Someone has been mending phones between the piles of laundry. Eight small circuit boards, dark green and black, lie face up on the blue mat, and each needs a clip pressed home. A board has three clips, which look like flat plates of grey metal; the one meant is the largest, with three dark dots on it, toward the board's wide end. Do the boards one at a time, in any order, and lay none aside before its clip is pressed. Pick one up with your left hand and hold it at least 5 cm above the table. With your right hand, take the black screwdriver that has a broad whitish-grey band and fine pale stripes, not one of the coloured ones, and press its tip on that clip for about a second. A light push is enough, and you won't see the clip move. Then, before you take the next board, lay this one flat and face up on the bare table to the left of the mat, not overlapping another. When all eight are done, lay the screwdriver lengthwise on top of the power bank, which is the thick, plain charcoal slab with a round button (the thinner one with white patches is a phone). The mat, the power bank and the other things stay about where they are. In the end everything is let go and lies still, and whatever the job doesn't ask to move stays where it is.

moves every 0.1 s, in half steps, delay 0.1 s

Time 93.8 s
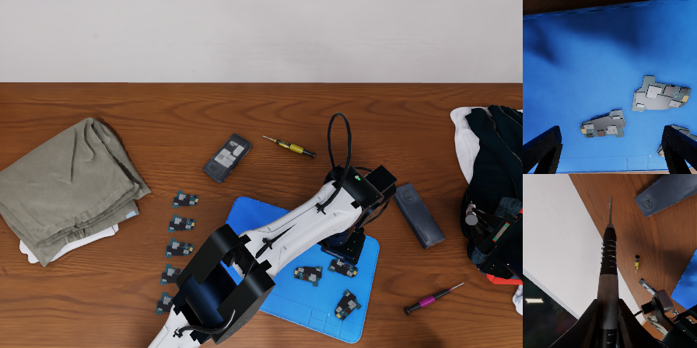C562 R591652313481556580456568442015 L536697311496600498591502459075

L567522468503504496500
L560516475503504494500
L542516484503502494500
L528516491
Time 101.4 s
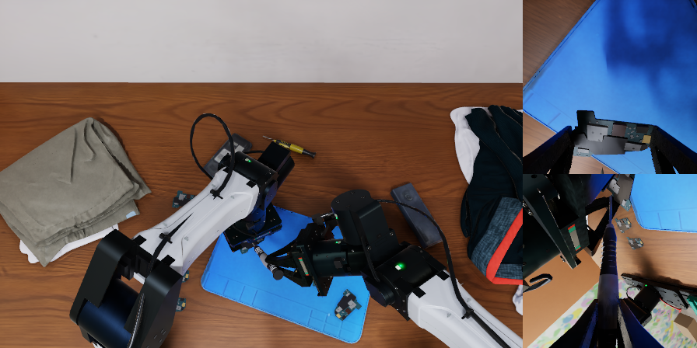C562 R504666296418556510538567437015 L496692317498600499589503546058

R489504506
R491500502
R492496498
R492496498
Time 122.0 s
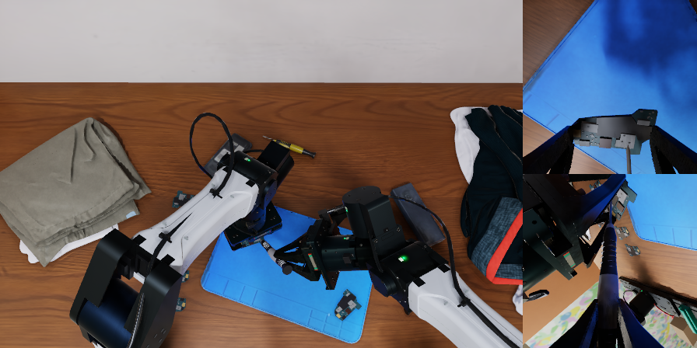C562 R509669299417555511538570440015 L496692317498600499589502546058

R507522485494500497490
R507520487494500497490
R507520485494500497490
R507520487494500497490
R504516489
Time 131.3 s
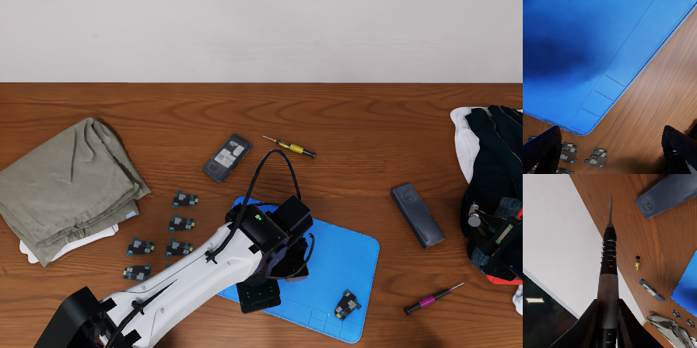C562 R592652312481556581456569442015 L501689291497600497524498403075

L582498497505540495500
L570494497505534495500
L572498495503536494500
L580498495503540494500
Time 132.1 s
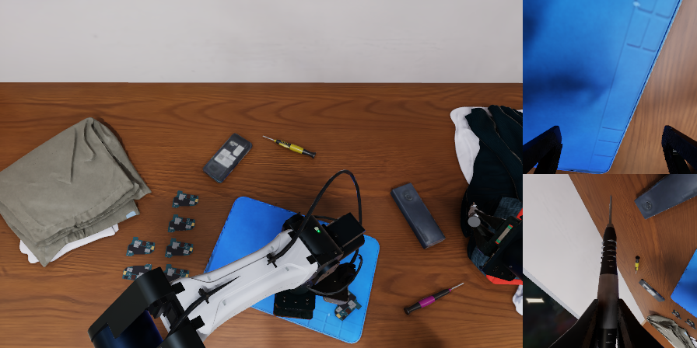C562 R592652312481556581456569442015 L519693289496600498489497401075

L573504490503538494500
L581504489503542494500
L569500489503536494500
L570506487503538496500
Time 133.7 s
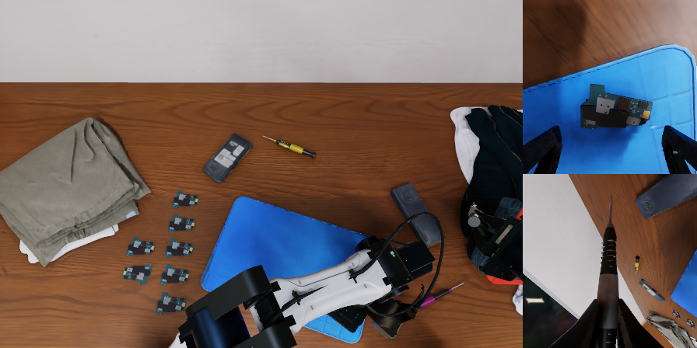C562 R592652312481556581456569442015 L547705285500600500441500419075

L501524486
L501524486
L503518486
L501512486
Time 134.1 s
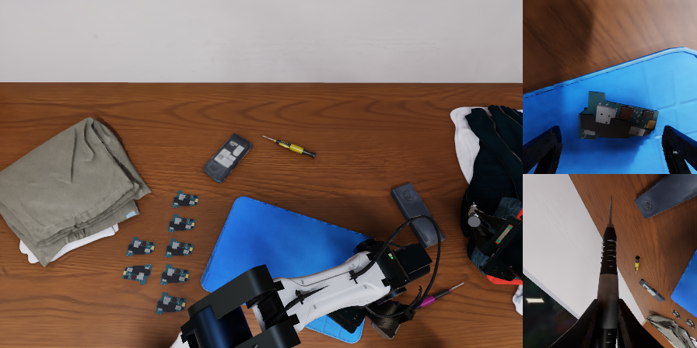C562 R592652312481556581456569442015 L547708285500600499441499419075

L503508486
L503506486
L503506486
L503506486
L502506490
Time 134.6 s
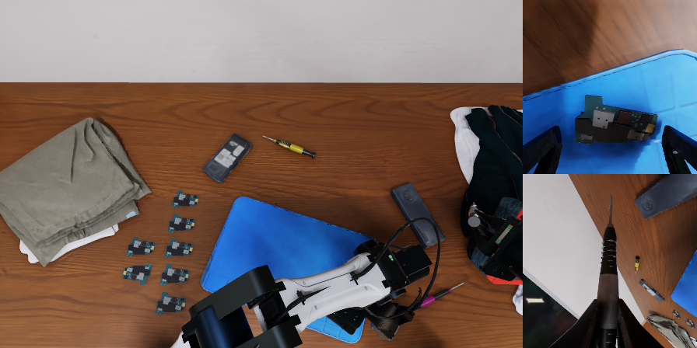C562 R592652312481556581456569442015 L547709285500600499440499420075

L501504496
hold
hold
hold
L500500500500504500472
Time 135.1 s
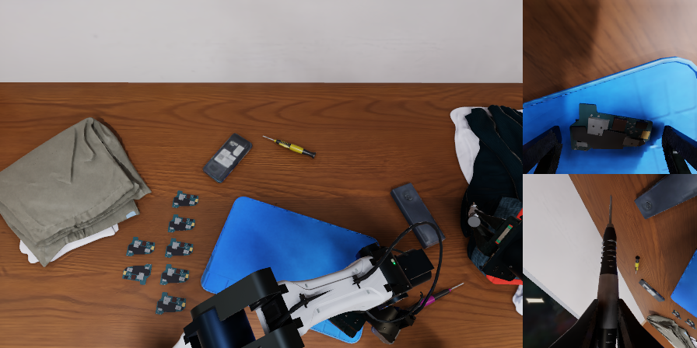C562 R592652312481556581456569442015 L547709284499600499439499420075

L500500500500506500472
L500500498498506502487
L498500498498504502491
L500500498498502500491
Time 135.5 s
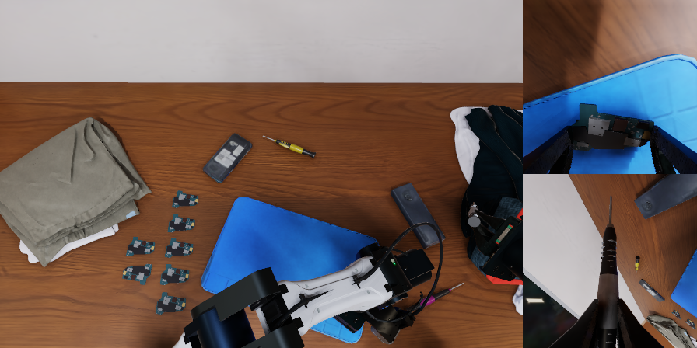C562 R592652312481556581456569442015 L547709284499600500438499422058

L502500498498500500491
L496478499
L493456503
L483446513498482498490
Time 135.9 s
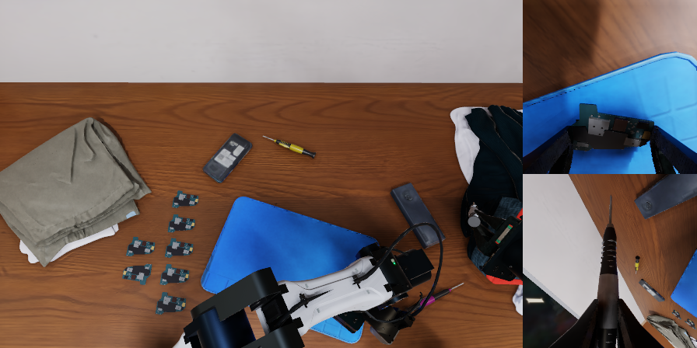C562 R592652312481556581456569442015 L546709284497600499437498422058

L483438527502466492490
L478432539505450487490
L469426545507440487490
L459432543504436489490
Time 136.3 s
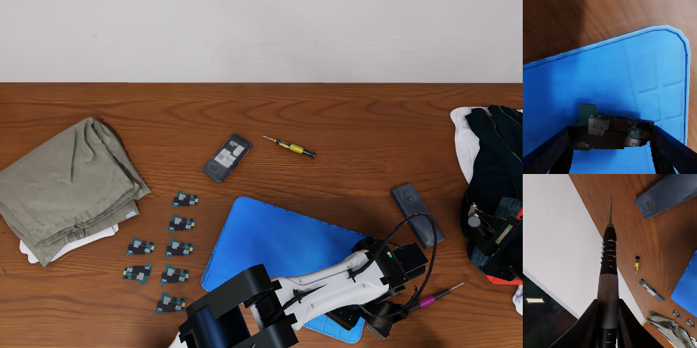C562 R592652312481556581456569442015 L542706286494600498447495415058

L454442538504436491490
L450450537503436493490
L450450537503434493490
L450450539503434493490
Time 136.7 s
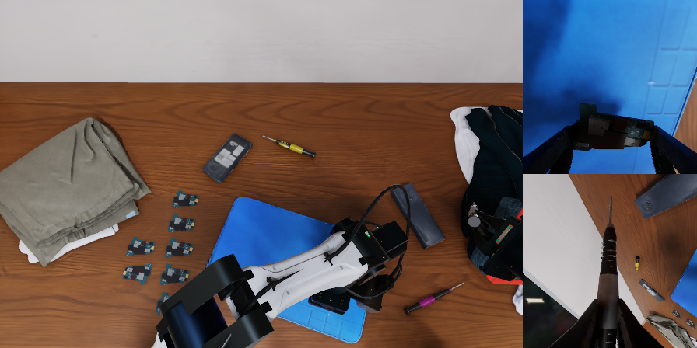C562 R592652312481556581456569442015 L535701292496600498473497404058

L450452539503434493490
L448456539503434493490
L448458537503436493490
R470506507500488500490 L451462533503440493490
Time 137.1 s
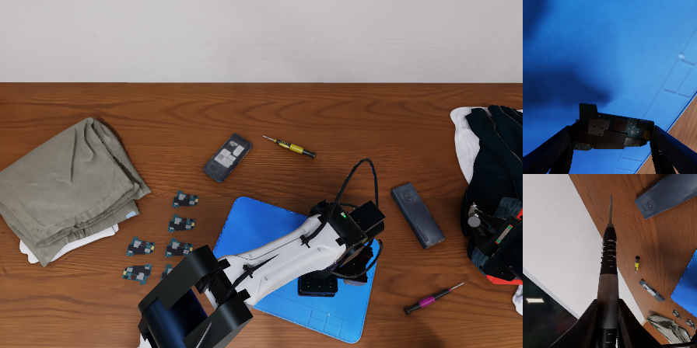C562 R592652312481556581456569442015 L527698298496600498503498400058

R440512513500476500490 L458462531505444493490
R424514516500470500490 L463464525505450493490
R414514512500466500490 L463466525505452493490
R411514509500466500490 L460466527505452493490
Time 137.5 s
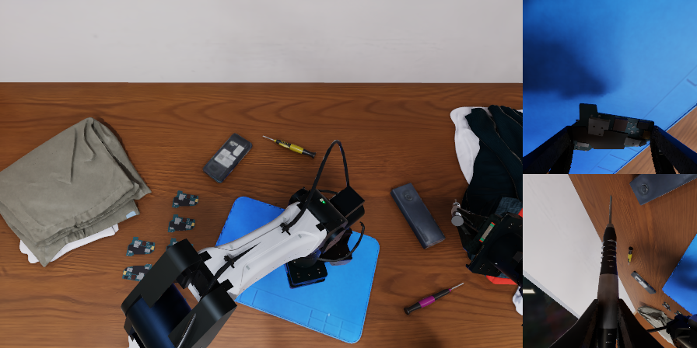C562 R584654314472556578463569438015 L520697302496600498527499404058

R417514507500468500490 L462466527505454493490
R416516500498468500490 L462466527506454491490
R415516496498466500490 L460468529505452493490
R422516495498470500490 L463468525505456493490
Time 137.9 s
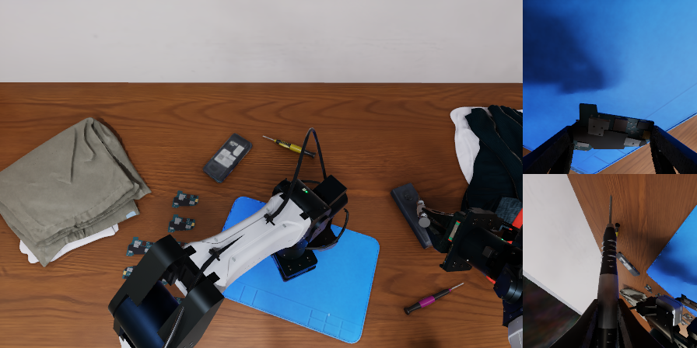C562 R570657315458556571475568432015 L514696306496600498545500411058

R422516491500468500490 L462470527505454493490
R417518486500466500490 L460470527505452493490
R425516486498470500490 L463470525505454493490
R424516481498468500490 L462470527507454493490
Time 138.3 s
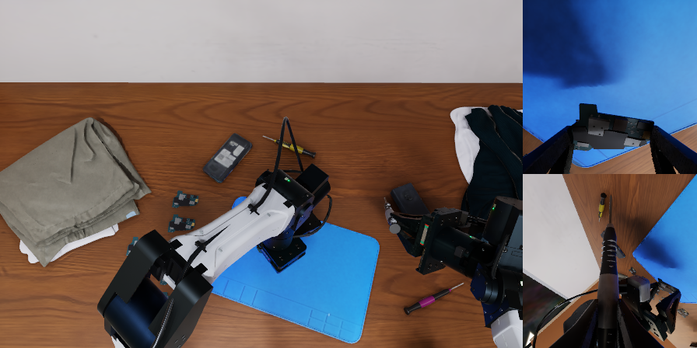C562 R557659313446556563487568428015 L508696310496600497562500422058

R421518477500468500490 L460470529507452493490
R431518479498472500490 L463470525507456493490
R430518470498470500490 L460470527507454493490
R427514468498468500490 L458472529507450495490
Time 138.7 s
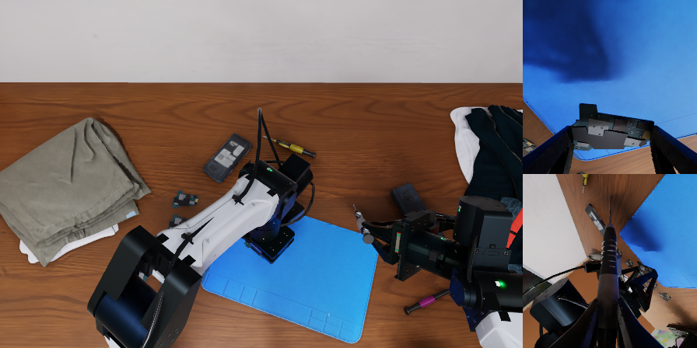C562 R546661310436556553500569427015 L502695313496600497576501436058

R437516470498472500490 L465472526507456495490
R437512466498472500490 L476472518507434495490
R430510460498468500490 L488472510507414495490
R443506467498474500490 L493472507509420496490
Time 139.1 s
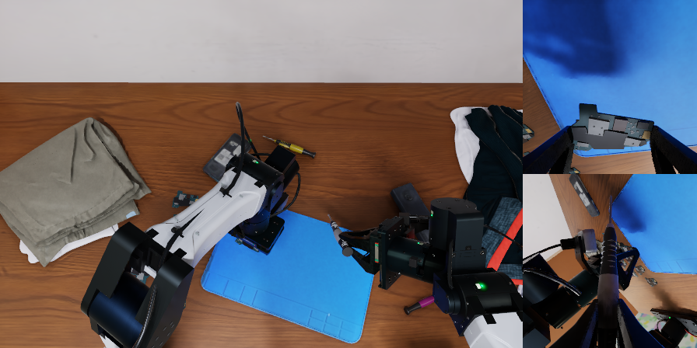C562 R535663305428556542511569428015 L498695316496600497589502455058

R444506461498472500490 L492472509509408496490
R438506453498470500490 L493472507509396496490
R448506462498474500490 L493472507507412495490
R449506456498474500490 L491472506509402496490
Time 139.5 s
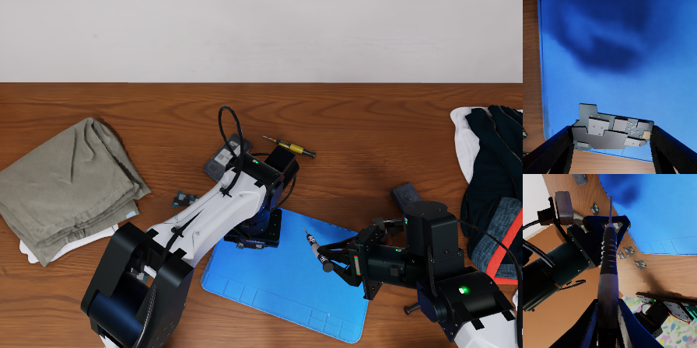C562 R526663298423556531522569431015 L497695316496600497600504494058

R445506449498470500490 L493472507509390496490
R457506459498476500490 L491472506509412496490
R458506455498476498490 L491474506507440495490
R453506446498470498490 L491474506507466495490
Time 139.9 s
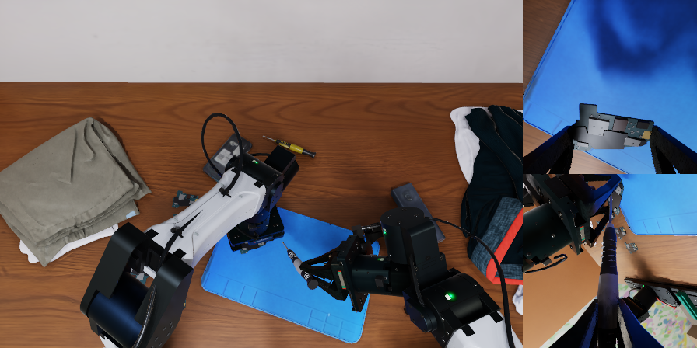C562 R518663291419555520531569435015 L497695316496600496594505534058

R447500478498476498490 L490474508507478495490
R452494515498488498490 L490474508507486495490
R463486532 L492474509507488495490
R465482534 L493478507507492497490
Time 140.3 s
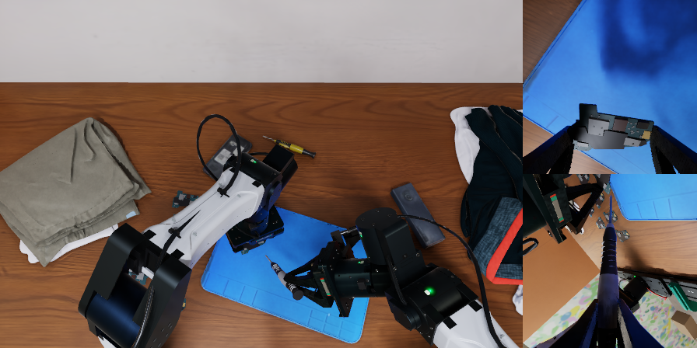C562 R512665288418557510539567437015 L496694316497600497590504543058

R467488532 L495486503504496499490
R468494530 L498496500
R473494523
R476492520
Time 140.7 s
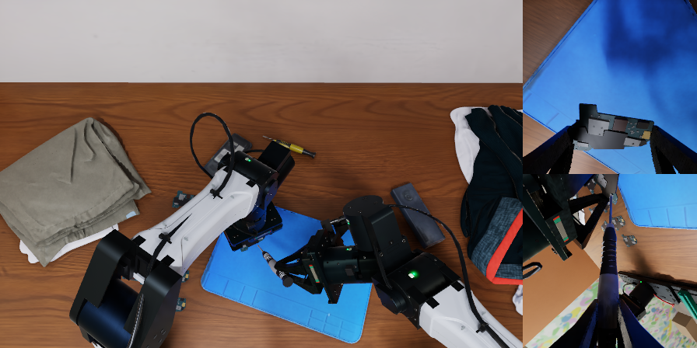C562 R508665293418557510539567437015 L496692317498600499589502546058

R478492518
R478494518
R478494518
R478494518
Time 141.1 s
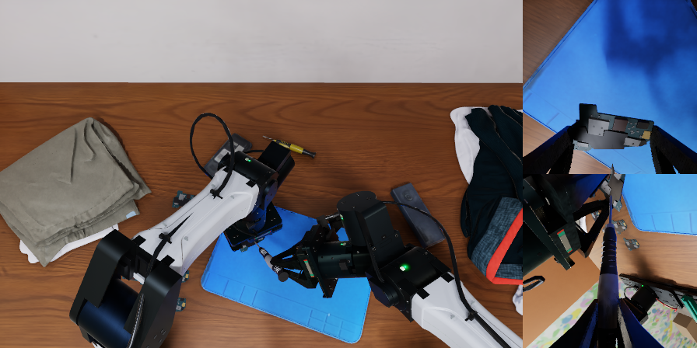C562 R507667295418557510539567437015 L496692317498600499589502546058

R478494518
R481490513
R484488509
R486486508
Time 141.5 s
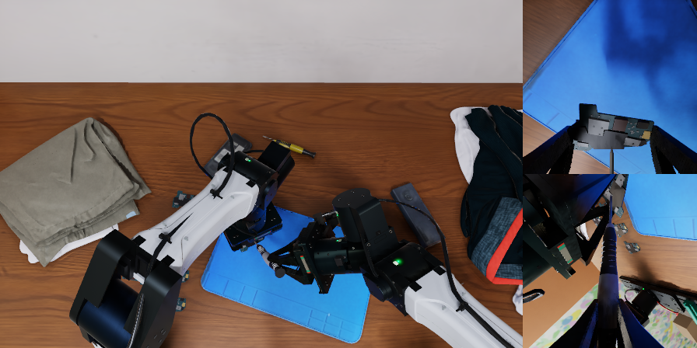C562 R506668297419557510539567437015 L496692317498600499589502546058

R484486507
R484486507
R486486508
R491488504
R494494501
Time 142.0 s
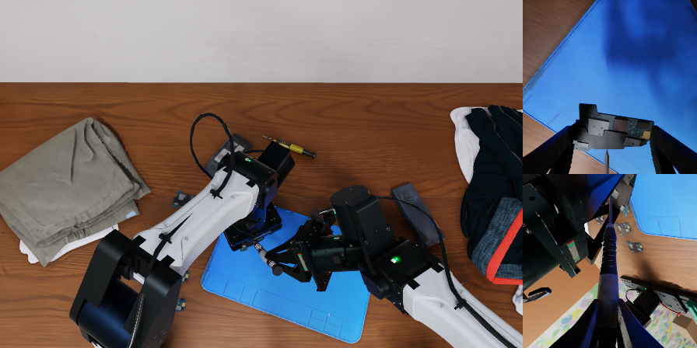C562 R505667298418557510539568438015 L496692317498600499589502546058

hold
hold
hold
hold
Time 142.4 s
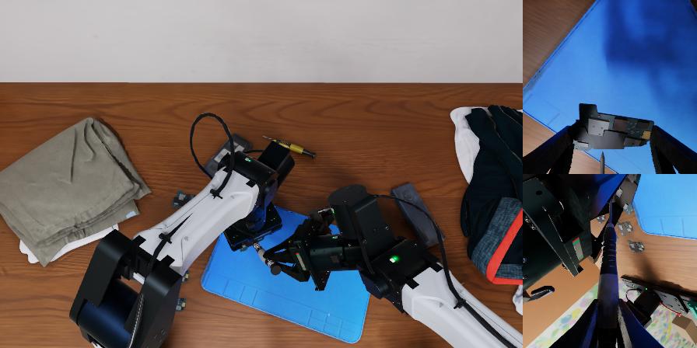C562 R504666298418557510539568438015 L496692317498600499589502546058

R496510501
R490522500
R494530497
R502538490494500497490
R509542485493500497490
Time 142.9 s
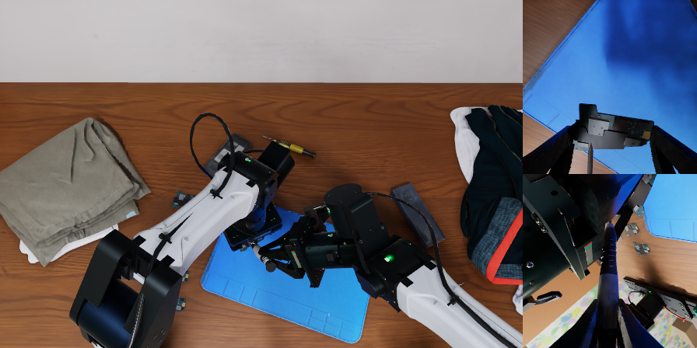C562 R502666299417555512538571440015 L496692317498600499589502546058

R512544482493500497490
R512538482493500497490
R509530483493500497490
R509524487494500497490
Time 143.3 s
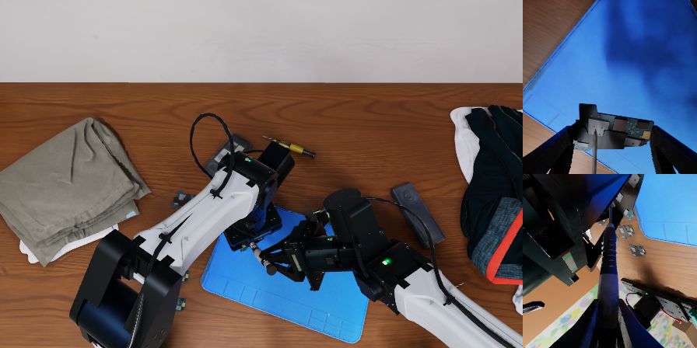C562 R502669299417555511538570440015 L496692317498600499589502546058

R507522487
R507522487
R509524487494500497490
R506518491
R505514493
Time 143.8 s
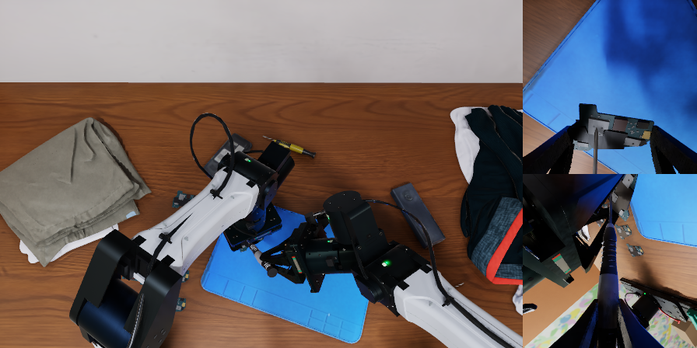C562 R502671298417555511538570439015 L496692317498600499589503546058

R505512493
R505512493
R505512495
R505510497 L502498502
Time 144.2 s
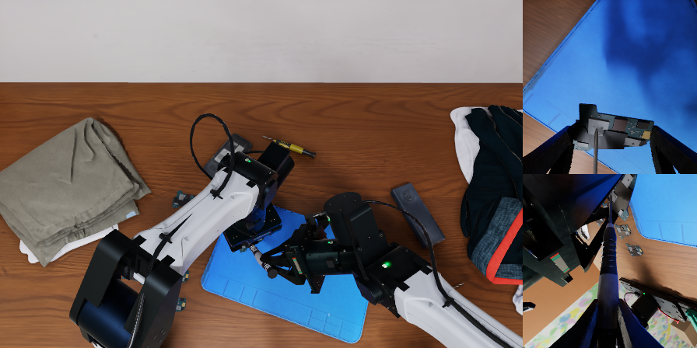C562 R503671298417555511539570440015 L496692316498600499589503546058

R505484493 L499498504
R508458489
R525452474
R539452467504506503490 L501498504
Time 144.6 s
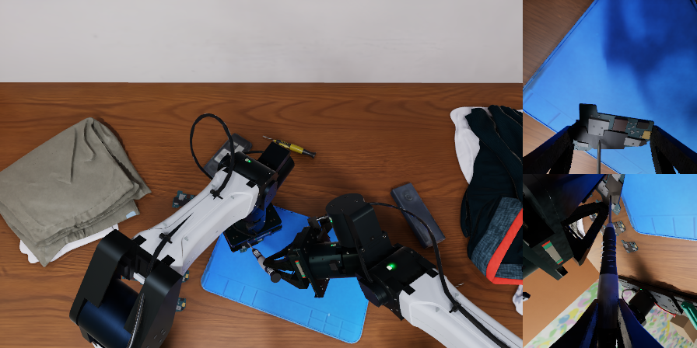C562 R505670295419558508541566437015 L496692316498600498589503546058

R550454461509506506490 L499498504
R537458478513506509490 L501498504
R541464520517512507490 L473498491500504500490
R552472547518520503490 L447498478500508498490
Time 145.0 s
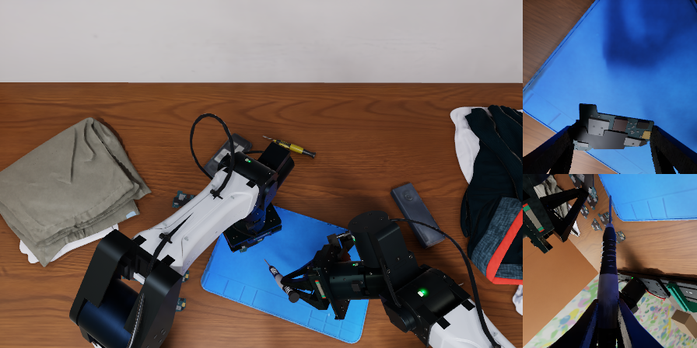C562 R513667288420559511538565434015 L495692316498600499589503545058

R564474559518524501490 L421500465500512500490
R559474562529516499490 L414504461500514500490
R555478565540508495490 L416510460498518500490
R548482560542500492490 L424514461498518502490
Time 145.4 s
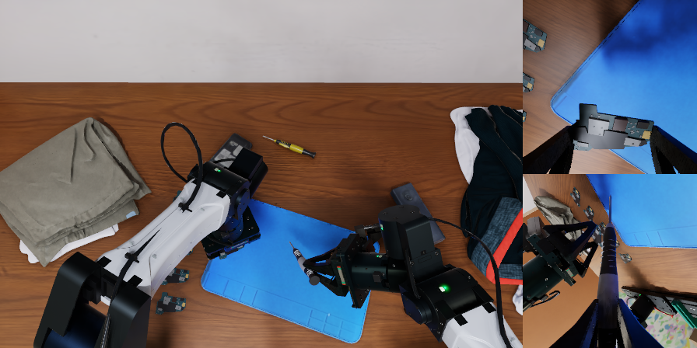C562 R522668295424560524531566432015 L484691312499600500591501542058

R542488557545494486490 L424516461498518502490
R538490558548488483490 L422518459498518500490
R533488551546488484490 L431516465498516502490
R539488554548486481490 L432516463498518502490
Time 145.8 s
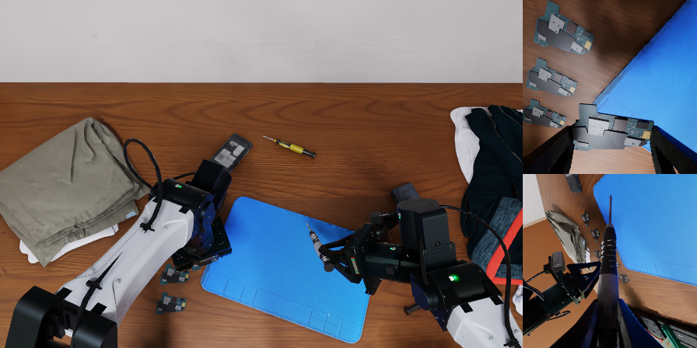C562 R529670302428561533536573442015 L472692306499600500593501536058

R544488559551486477490 L430520462496520499490
R537488552545488480490 L441520466496516499490
R543488553547486476490 L441520466496520499490
R552488559550484471490 L438524462496520499490
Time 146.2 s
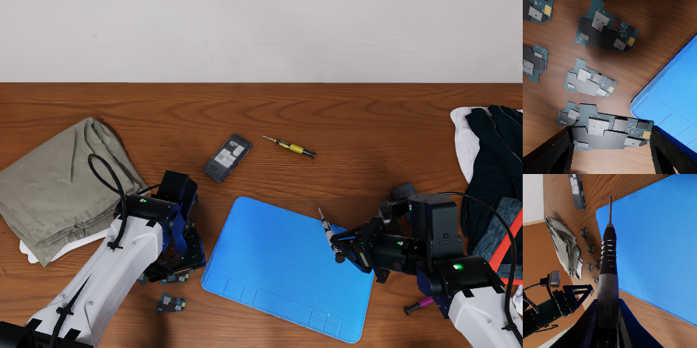C562 R536673308432563539546577455015 L461693302499600500596501530058

R565494565553482465490 L429526458496522499490
R569492566558480462490 L433528459498524500490
R573488567558478460490 L438528462498526500490
R573486565559476458490 L442530462496526499490
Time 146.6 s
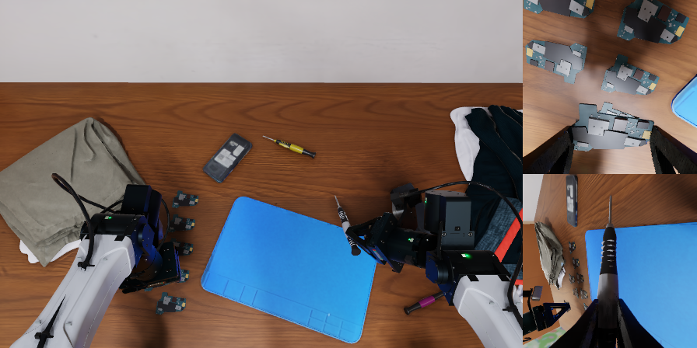C562 R547679314441565547561575473015 L448696296499600501598501522058

R578488562555476456490 L448530466496524499490
R580486560556476454490 L453532467496524499490
R584486559554474453490 L461532468496524499490
R587486557552474451490 L467532471494524499490
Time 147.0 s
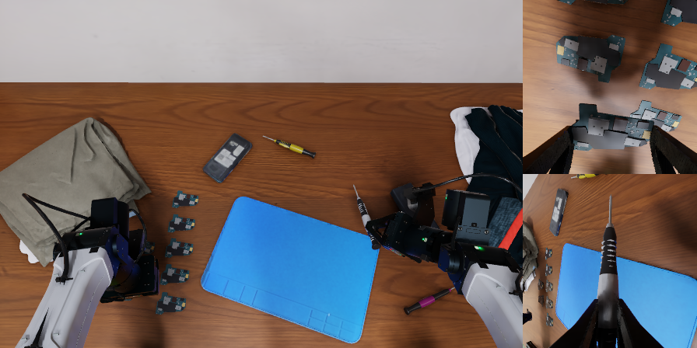C562 R557683319448567552574566489015 L440699293499600501599501515058

R591488554551472449490 L475532473494522497490
R592486552549472446490 L480532476494520497490
R595486547547472446490 L488530477494518497490
R598488543545470445490 L494530480494516497490
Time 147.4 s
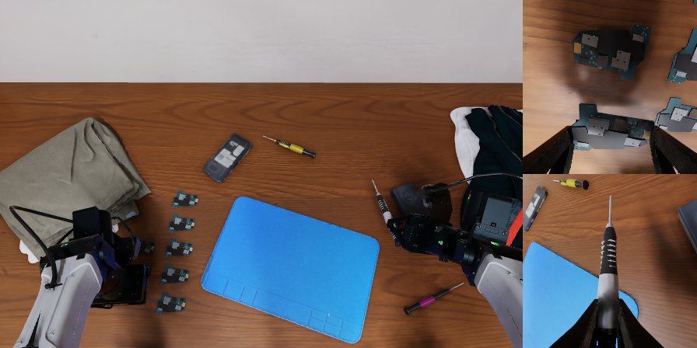C562 R570688322457569558587549506015 L436702291499600502600501505058

R572478540537476458490 L499524482494510497490
R568478537534476460490 L501522482493506497490
R567476535532478461490 L501522484493504497490
R573480534532480461490 L501522484493502495490
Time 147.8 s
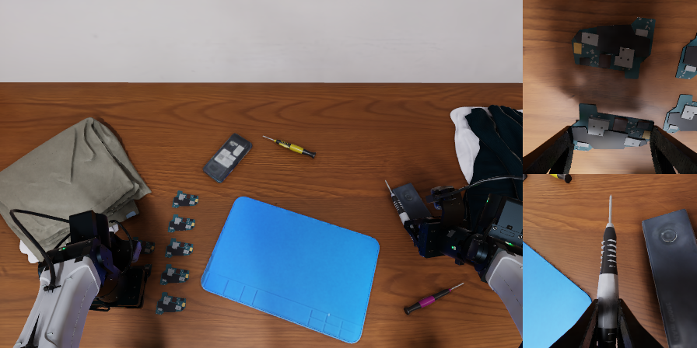C562 R580692322463571560593532519015 L435703290498600502600502499058

R554474535528484471490 L503520482493502495490
R549472534525486474490 L505524483493500495490
R547472531523488476490 L507528485495500495490
R549472530523490476490 L507532485493498495490
